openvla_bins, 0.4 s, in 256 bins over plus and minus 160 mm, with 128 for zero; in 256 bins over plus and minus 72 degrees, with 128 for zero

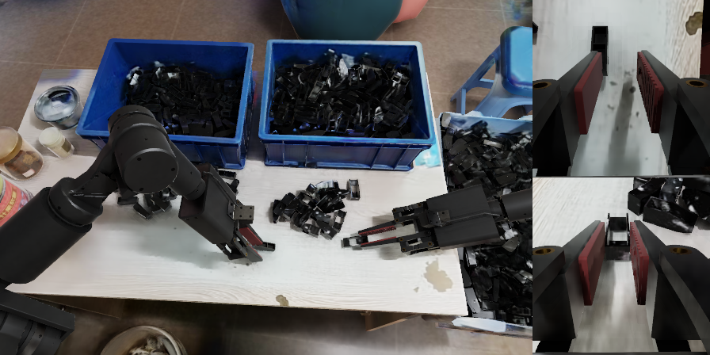R 203 122 740, -84 29 46, -7 -90 44, 18. L -23 138 724, 39 55 74, -3 81 -59, 27. Camera 754, -5 -43 -90

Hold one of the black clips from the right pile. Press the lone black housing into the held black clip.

128 128 128 128 128 128 0 128 135 129 150 123 121 84
